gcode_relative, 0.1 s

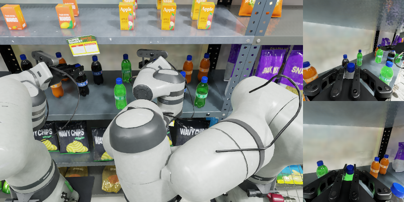R 562 -61 187, 96 -21 -18, -21 -98 0, 27. L 514 289 185, 77 -61 -18, -62 -78 0, 27. Camera -328 13 690, 76 -5 -64, -5 -100 2

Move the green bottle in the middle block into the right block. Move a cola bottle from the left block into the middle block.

T1 G91 G1 X12.8 Y-5.7 Z0.1 A-0.2 B-0.1 C-0.6 S0.0
T2 G91 G1 X3.9 Y-6.2 Z-1.4 A0.2 B-0.1 C-1.1 S0.0
